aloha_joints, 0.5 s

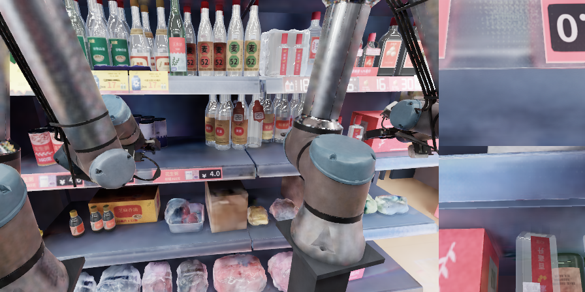R joints -14 -84 141 -140 -26 -97, 280 -726 -207, 89 -17 -42, 19 98 0, 87. L joints 32 -77 155 -205 -53 -36, 455 127 -253, 77 -9 -63, 13 99 2, 88. Camera -330 35 30, 91 -24 -33, -25 -97 0
[0.561, -1.341, 2.697, -3.575, -0.929, -0.635, 1.00, -0.239, -1.462, 2.455, -2.447, -0.446, -1.692, 1.00]

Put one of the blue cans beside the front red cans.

[0.841, -0.956, 2.551, -4.335, -1.209, -0.132, 1.00, -0.238, -1.461, 2.455, -2.448, -0.446, -1.691, 1.00]
